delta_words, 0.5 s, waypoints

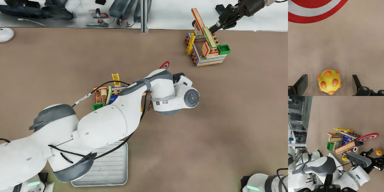R 266 484 530, -77 58 -27, 51 81 31, 0. L 127 882 480, -15 83 53, 96 0 27, 76. Camera 904, 0 89 45, 100 -1 0

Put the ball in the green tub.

R right 0 open 1 L near 1 tipaway 0 close 42
